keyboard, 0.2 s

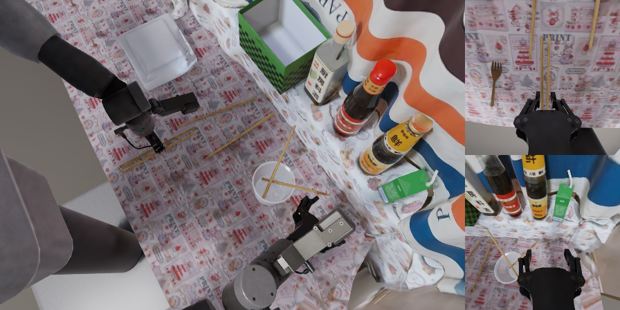R 192 708 100, 65 55 52, 61 1 -79, 72. L -193 899 321, 5 100 3, 48 1 -88, 23. Camera 940, 1 95 31, 100 -1 0

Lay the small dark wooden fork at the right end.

L> a23 r13 w33 k1 e6 j2
